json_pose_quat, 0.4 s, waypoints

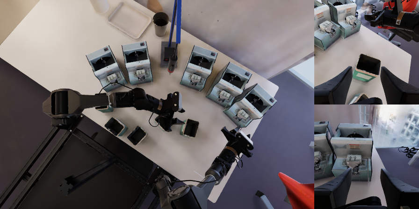R 409 -468 161, 87 -22 -43, -23 -97 2, 50. L 302 -187 223, 23 -78 -59, -85 -45 26, 50. Camera 171 -138 989, 15 9 -98, 55 -84 1
{"right": {"position": [0.409, -0.468, 0.161], "rotation": [0.070, 0.841, -0.095, 0.528], "gripper": 0.050}, "left": {"position": [0.302, -0.187, 0.223], "rotation": [0.327, 0.792, -0.410, 0.313], "gripper": 0.050}}

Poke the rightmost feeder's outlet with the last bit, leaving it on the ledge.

{"right": {"position": [0.397, -0.468, 0.173], "rotation": [0.075, 0.845, -0.101, 0.520]}, "left": {"position": [0.301, -0.187, 0.222], "rotation": [0.329, 0.790, -0.409, 0.315]}}
